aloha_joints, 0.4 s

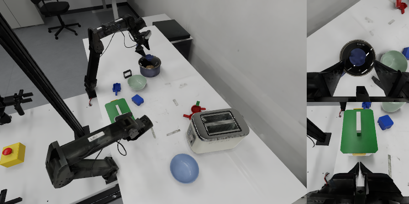R joints 17 63 49 -67 -33 -75, 149 -162 84, -5 57 -82, 100 7 -2, 0. L joints 14 115 122 -77 24 51, 453 347 172, 39 -32 -87, -64 -77 -1, 81. Camera 123 -568 798, 24 58 -78, 92 -39 0
[0.246, 2.012, 2.126, -1.337, 0.424, 0.887, 0.92, 0.292, 1.097, 0.853, -1.169, -0.576, -1.303, 0.00]

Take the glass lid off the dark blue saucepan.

[0.244, 2.013, 2.101, -1.309, 0.424, 0.881, 0.93, 0.292, 1.097, 0.853, -1.169, -0.576, -1.303, 0.00]
